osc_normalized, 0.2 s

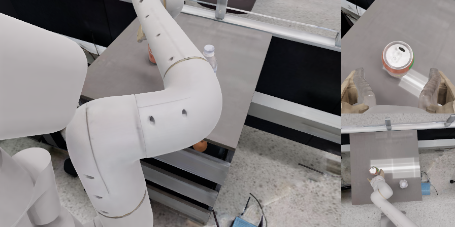R 670 80 124, 50 30 -82, 51 -86 0, 102. Camera -1 -277 641, 57 26 -78, 41 -91 0

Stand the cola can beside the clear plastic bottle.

[0.093, 0.059, -0.155, 0.000, 0.000, 0.000, -0.11]
